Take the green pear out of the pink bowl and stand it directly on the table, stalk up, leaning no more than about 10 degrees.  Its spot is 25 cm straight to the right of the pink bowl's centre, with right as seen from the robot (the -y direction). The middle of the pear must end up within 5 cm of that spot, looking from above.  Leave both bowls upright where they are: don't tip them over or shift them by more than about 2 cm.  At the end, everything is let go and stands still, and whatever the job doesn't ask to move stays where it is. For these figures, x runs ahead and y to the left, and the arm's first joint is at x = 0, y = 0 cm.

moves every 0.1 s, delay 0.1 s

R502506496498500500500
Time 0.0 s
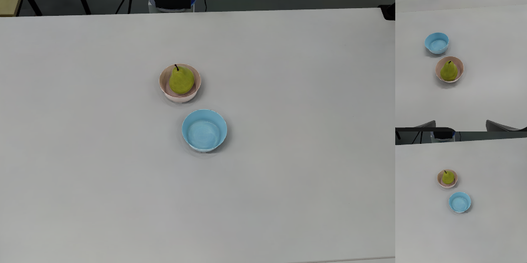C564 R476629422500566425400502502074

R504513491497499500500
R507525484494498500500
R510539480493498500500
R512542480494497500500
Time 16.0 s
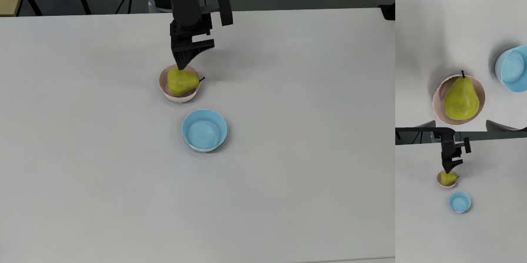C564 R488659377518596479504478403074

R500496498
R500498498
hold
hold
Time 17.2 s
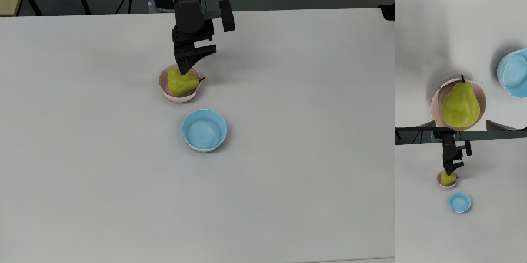C564 R490664375518596481505480402074

R506525492
R505518491500501499500
R505520493
R504522495
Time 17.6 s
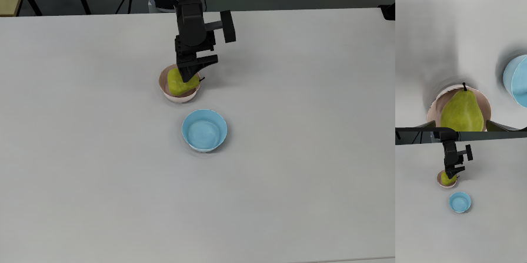C564 R491669374518597483506481402074

R504521496
R504520495501502500500
R504521496
R504522497502502500500
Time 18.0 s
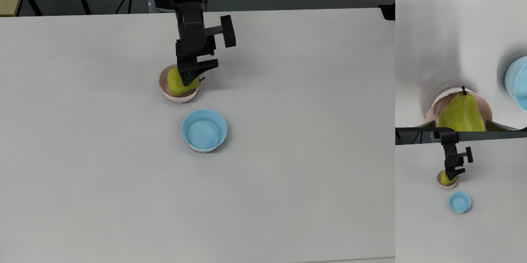C564 R491672373518597483506482402074

R504520496
R503517496
R503516496
R503517496502502499500
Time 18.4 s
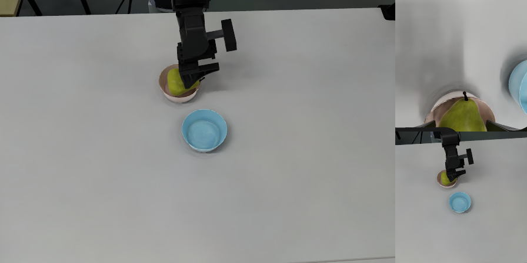C564 R492675373518597484507483402074

R503518498502502499500
R503518498503502500500
R502514501502502500500
R502511501502502500500
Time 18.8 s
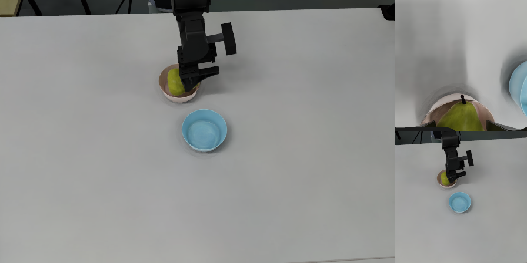C564 R492677372518597484507483402074

R502510502502502500500
R501510502502502500500
R501510502502503500500
R501510501
R501509501
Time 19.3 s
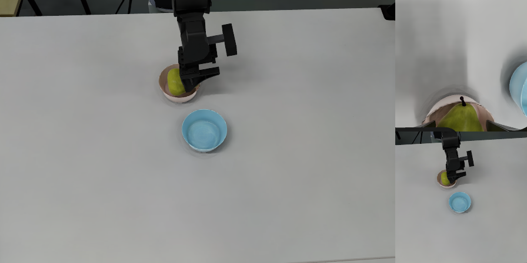C564 R493677372518597484505483402074

R500508501
R500505500
hold
hold
